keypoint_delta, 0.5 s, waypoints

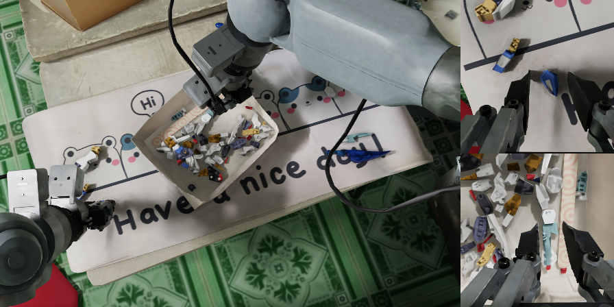R -33 936 372, -26 96 -12, -65 -8 75, 21. L -214 963 214, 17 90 39, 98 -18 -1, 34. Camera 980, 0 95 30, 100 0 0

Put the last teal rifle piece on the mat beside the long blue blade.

R494525498504501497498500504 L500500500505499500496501500
